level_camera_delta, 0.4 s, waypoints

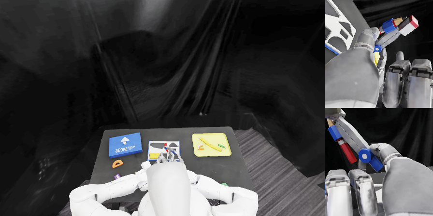R 41 1039 500, -20 -56 80, 86 -50 -13, 21, tips -43 -82 197, -42 -110 197, -22 -77 99, -3 -78 93, 16 -85 82. L -9 987 463, 16 0 99, 90 -41 -14, 55, tips -56 60 200, -55 126 199, -28 75 100, -8 77 94, 9 86 86. Camera 1231, -2 75 66, 100 3 0

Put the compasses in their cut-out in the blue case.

R500500500500500500479t500500500i500500500 L506502538500500500503t500500500i500499500r500500500
